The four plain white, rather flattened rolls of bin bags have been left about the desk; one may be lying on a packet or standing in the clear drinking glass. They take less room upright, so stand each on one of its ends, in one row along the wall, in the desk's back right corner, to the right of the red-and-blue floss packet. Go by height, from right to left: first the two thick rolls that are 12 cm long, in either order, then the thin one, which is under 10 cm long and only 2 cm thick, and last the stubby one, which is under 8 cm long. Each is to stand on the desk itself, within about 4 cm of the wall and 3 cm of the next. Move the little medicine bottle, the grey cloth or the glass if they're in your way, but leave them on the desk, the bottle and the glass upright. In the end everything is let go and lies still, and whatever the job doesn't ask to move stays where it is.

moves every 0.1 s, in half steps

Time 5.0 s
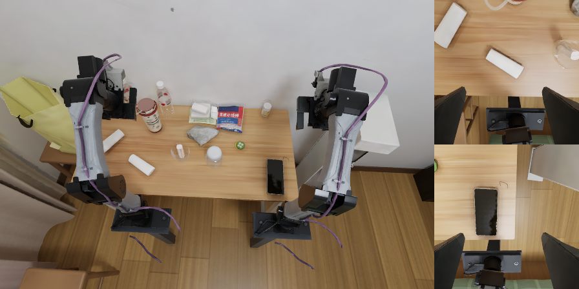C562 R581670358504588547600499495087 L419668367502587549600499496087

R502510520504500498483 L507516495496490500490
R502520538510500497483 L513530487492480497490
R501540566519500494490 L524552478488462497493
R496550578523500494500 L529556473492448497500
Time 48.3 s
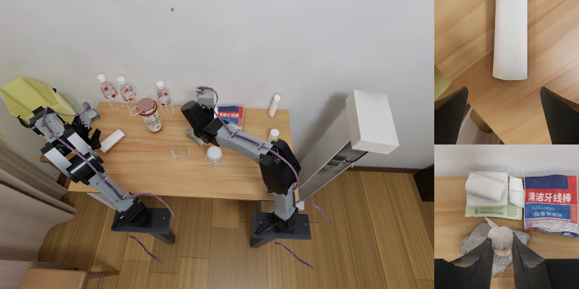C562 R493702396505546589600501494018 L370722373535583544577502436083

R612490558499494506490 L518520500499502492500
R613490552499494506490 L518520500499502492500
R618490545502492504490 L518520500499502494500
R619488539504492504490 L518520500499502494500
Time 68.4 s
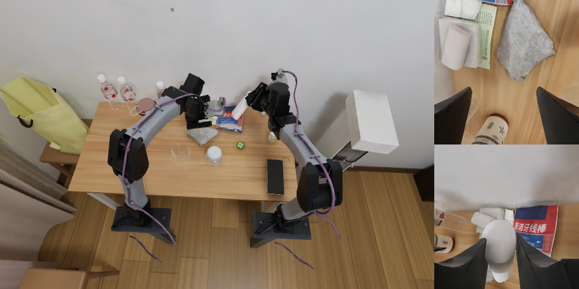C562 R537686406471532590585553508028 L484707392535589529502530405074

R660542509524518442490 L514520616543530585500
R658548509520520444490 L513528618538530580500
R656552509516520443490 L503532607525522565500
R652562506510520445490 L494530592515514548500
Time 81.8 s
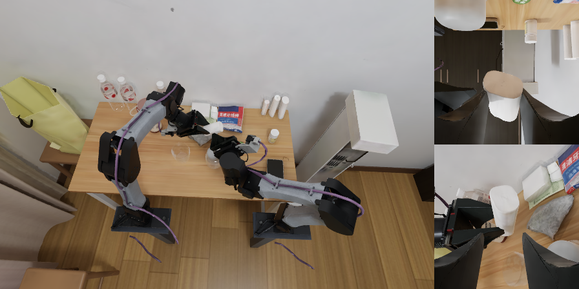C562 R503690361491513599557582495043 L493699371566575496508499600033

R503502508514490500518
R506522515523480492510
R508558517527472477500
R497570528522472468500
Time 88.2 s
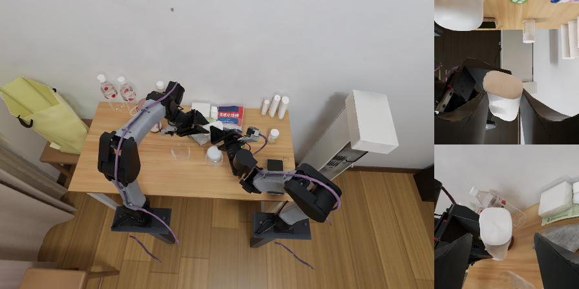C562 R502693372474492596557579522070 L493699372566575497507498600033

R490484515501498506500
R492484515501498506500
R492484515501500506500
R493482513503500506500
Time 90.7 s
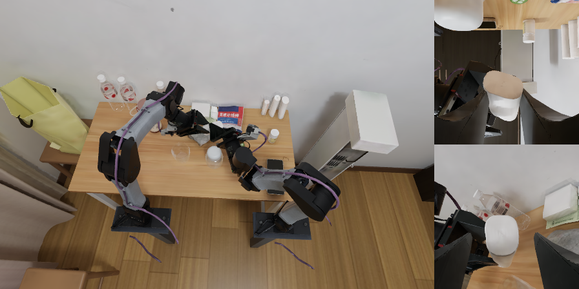C562 R502691374474490596555580523070 L493699372566575497507498600033

R498500502500500502500
hold
hold
R500500504
R500502504
hold
R500502504
R500502504
R500502504
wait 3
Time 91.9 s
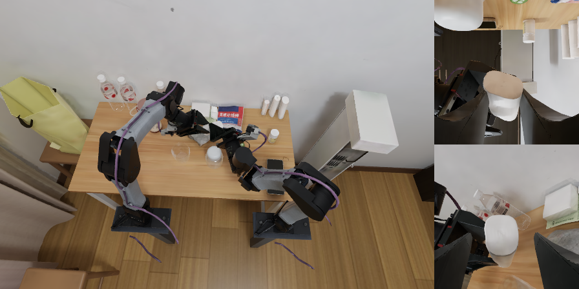C562 R501691374474490596555580523070 L493699372566575497507498600033

hold
hold
R500496500
R500496500
R500496500500500500460
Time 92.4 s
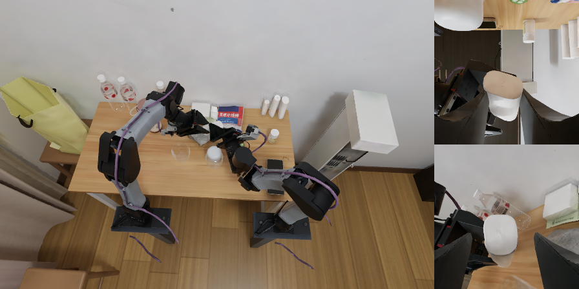C562 R501691374474490596555580523062 L493699372566575497507498600033

R500496500500500500460
R500496500500500500460
R500496500500500500469
R498494500502498500474
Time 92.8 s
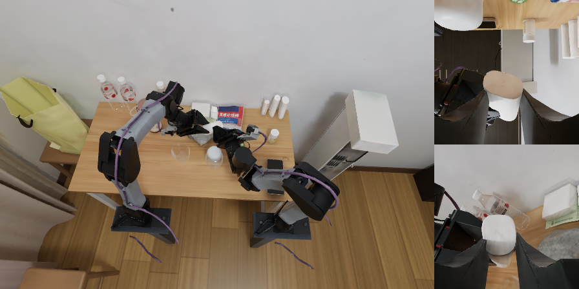C562 R502691374475491596555581522027 L493699372566575497507498600033

R498494500502498500474
R498494500502498500474
R498494500
R498494500
R498494500
R498494500
R498496500
R498496500
R498496500
R498496500
R498496500
R498496500
R498496500
R498496500
R498496500
R498496500
R498496500
hold
R498496500
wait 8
L500502500500500500528
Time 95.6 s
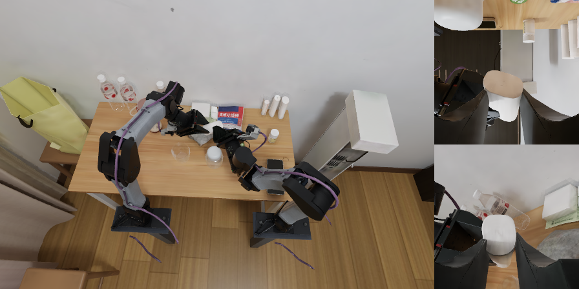C562 R501691374474490596556580523026 L493699372566575497507498600034

L500502500500500500528
L484484500500500500524
R502506500 L466466502
R526498505 L433458507513504511500
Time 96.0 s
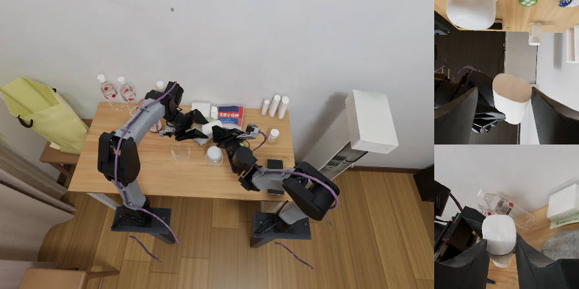C562 R501690374472489595554580525026 L490697369564576492508503600060

R548490507 L402454518528508521500
R577494530498510484490 L367482506544518543500
R594508546497516468490 L345504497554526560500
R597544573492520443490 L333522484550534574500
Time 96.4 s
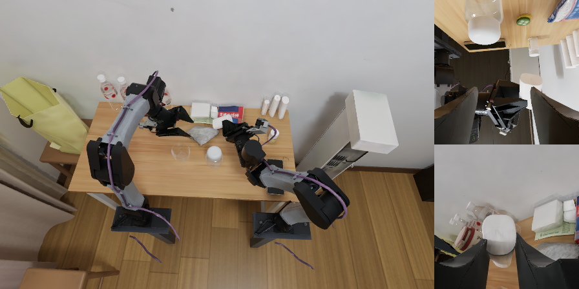C562 R513689380478493597562576519026 L471693368549587501516490598060

R591556588492522427490 L324534475543538583500
R590556600491522419490 L325538467531538586500
R592568600487520412490 L327536459519538585500
R603576594483518414490 L345528459510534576500
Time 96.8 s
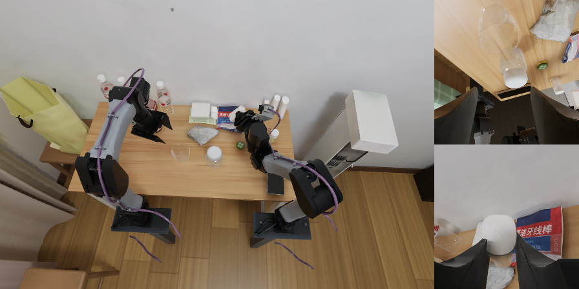C562 R528698397490506599587549506026 L449695362516598511539484591060

R611576588481516413490 L359520461505530569500
R608576580480514421490 L385514467500522556500
R603576575479510429490 L404510472497518546500
R578576565482506446490 L433508483497510532500
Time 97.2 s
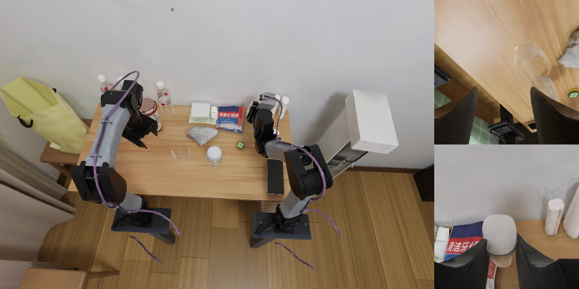C562 R544709411502517599599516496026 L435696358494599512553493585060

R556576556486504458490 L455508489498504522500
R532566542491502473490 L468508495498500514500
R521558532494502483490 L472506495499498510500
R516538518495502489490 L476506495497498510500
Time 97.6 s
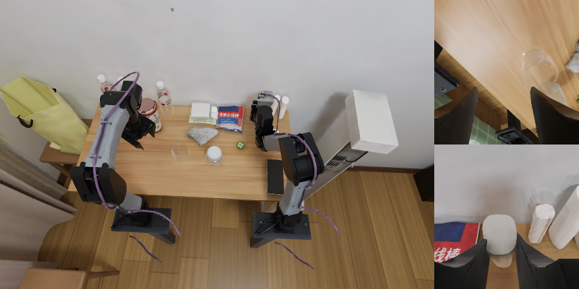C562 R548718418503520598600504496026 L433696357491599512555495583060

R515524508495504491490 L478506496497496510500
R514514503497504494490 L478506496499496508500
R514512502497504494490 L480506498499496508500
R514514502496504496490 L480506496497496508500
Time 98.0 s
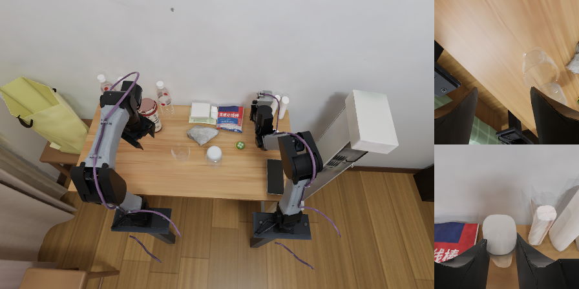C562 R548718419503520598600503496026 L433696357490599512556496583060

R516516500496506496490 L480506496497496508500
R516516500496506496490 L480506498499496508500
R516516500496506496490 L480506498499496508500
R516516500496506496490 L480506496499496508500
R516516500496506496490 L480506496497496508500
R516516500496506496490 L480506496497496508500
R514516500496504496490 L480504498499496508500
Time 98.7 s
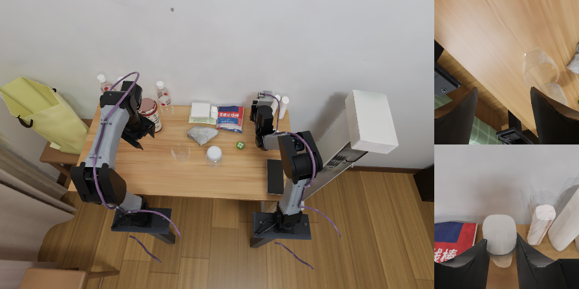C562 R549719419503520598600503496026 L433697357490599512556496583060

R510510499496504496490 L480504498499496508500
R508506499 L480504498499496508500
R506504499 L480504498499496508500
R506504499 L480504498499496508500
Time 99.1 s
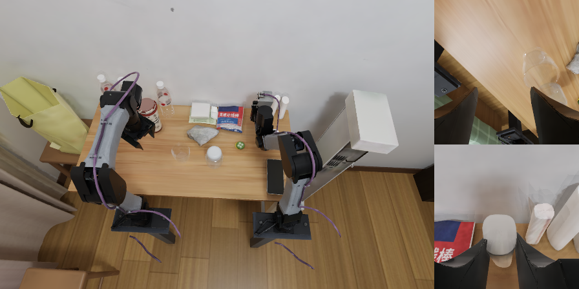C562 R549720419503521598600502496026 L433697357490599512556496583060

R506504499 L480504498499496508500
R504504498 L484504498499496506500
R504504498 L490504497
R502504500 L494502497
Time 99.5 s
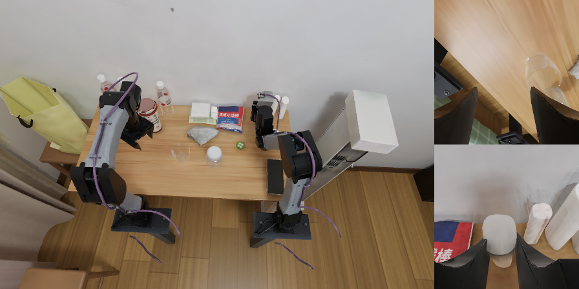C562 R550720419505521598600502495026 L431697357487599511555498584060

R502504500 L496502498
hold
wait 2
R501506506
R502508514
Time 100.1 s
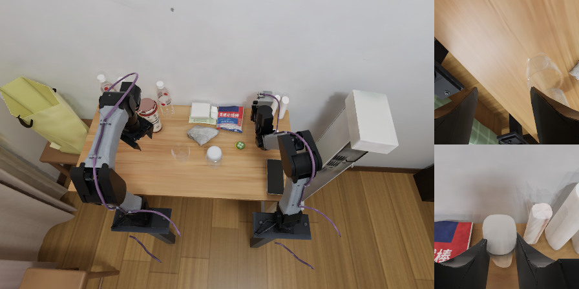C562 R550720419505521598600501495026 L431697356487598511554498584060

R505512527
R508516535
R506526535500500502490
R503536530
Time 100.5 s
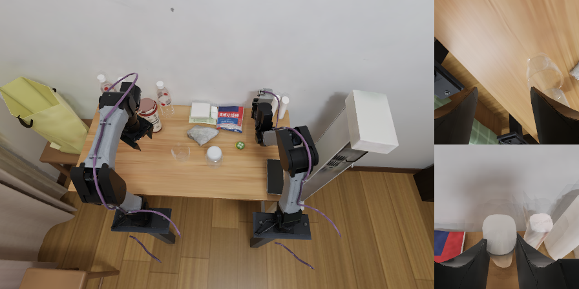C562 R552724425507522597600501493026 L431697356487598511554498584060

R498538518
R495534510
R493522505
R494514503
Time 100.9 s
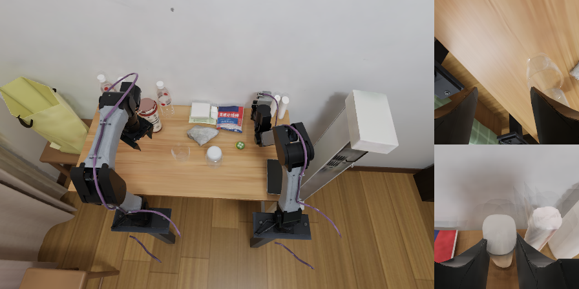C562 R552729426507522597600501492026 L431697356487598511554498584060

R494506503
R494502501
R494504499
R494504499
R494502499
R494504499
R494504499
R494504499
R494504499
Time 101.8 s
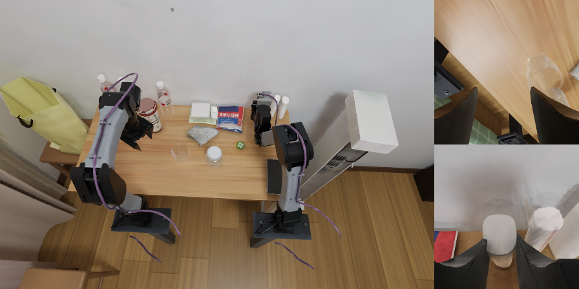C562 R552730427507521597600501492026 L431697356487598511554498584060

R494502499
R496504500
R496504500
R498504500
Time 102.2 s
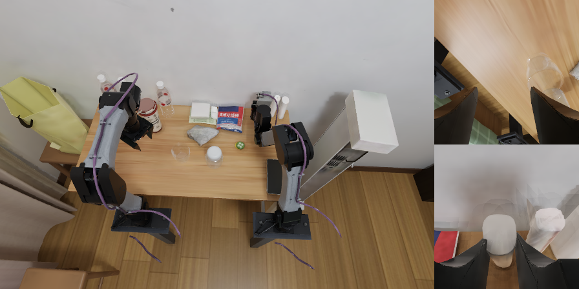C562 R552730427506521598600501493026 L431697356487598511554498584060

R498500500500500502514
R500498500500500500514
R500496500500500500512
R500496500
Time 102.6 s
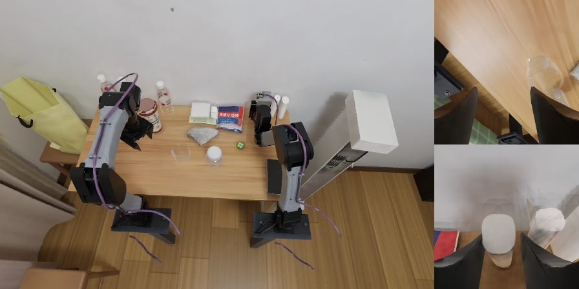C562 R552730427506521597600501493039 L431697356487598511554498584060

R499484492
R500474486
R497450468
R495420449
R495396417506500501500
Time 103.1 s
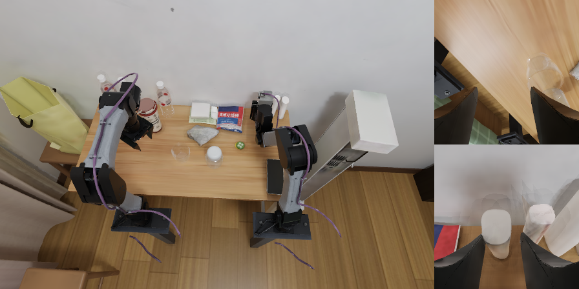C562 R552725422506523597600501493039 L431697356487598511554498584060

R496394391506500501500
R507404382
R518412385506500501500
R532428405508500501500
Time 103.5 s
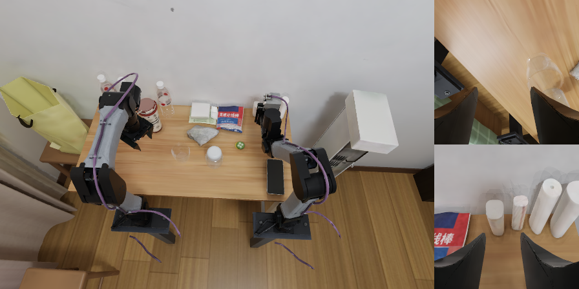C562 R554708406506520598600501494039 L431697356487598511554498584060

R535442417506498501500
R531466433
R524480442
R510494461
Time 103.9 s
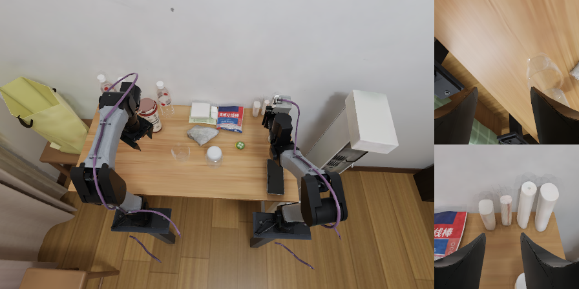C562 R560699397507517598600502493039 L431697356487598511554498584060

R503506474
R498514480
R500516482
R500514482
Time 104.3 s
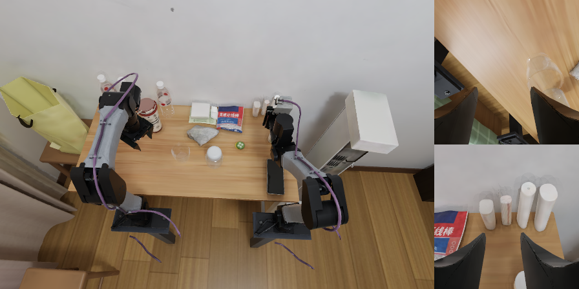C562 R560699397506517598600502494039 L431697356487598511554498584060

R502514482
R502514482
R502514482
R502514482
R502514482
R502508486
R499502492
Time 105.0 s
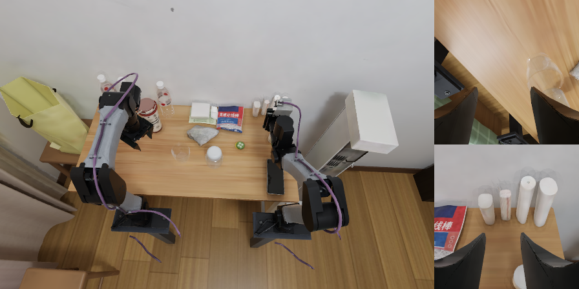C562 R560700395505518598600502494039 L431697356487598511554498584060

R498500496
hold
hold
hold
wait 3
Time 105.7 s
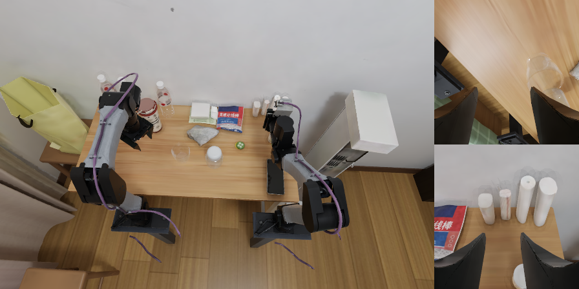C562 R560700395505518598600502494039 L431697356487598511554498584060

hold
hold
hold
hold
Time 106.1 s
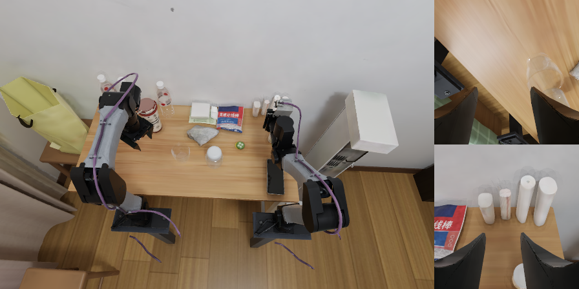C562 R560700394505519598600502494039 L431697356487598511554498584060

hold
hold
hold
hold
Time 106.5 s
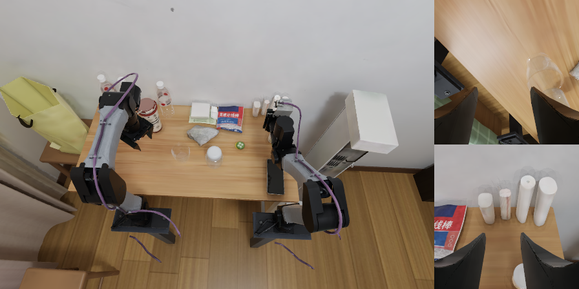C562 R560700394505519598600502494039 L431697356487598511554498584060

hold
hold
hold
hold
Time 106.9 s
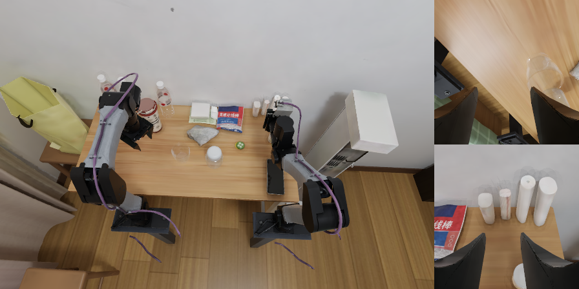C562 R560700394505519598600502494039 L431697356487598511554498584060

done
